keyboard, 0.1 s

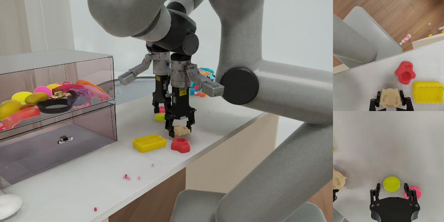R -17 356 1010, 0 100 0, -49 0 87, 69. L 40 357 856, 0 100 0, -82 0 -57, 55. Camera 380, 0 33 94, 100 0 0

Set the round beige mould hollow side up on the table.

R> a1 f2 L> d1 f3 x15
